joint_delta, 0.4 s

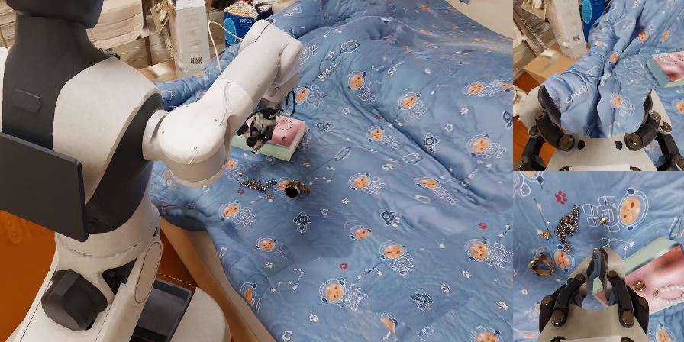R joints 15 -81 -74 -62 -74 -40 -50, 454 -174 93, -25 20 -95, 64 77 -1, 6. L joints 112 -81 -89 -123 78 -4 -26, 456 230 216, 95 -17 -25, -17 -99 3, 126. Camera -601 -613 1041, 68 28 -67, 38 -93 0

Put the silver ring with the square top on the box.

R536414493473663448732494
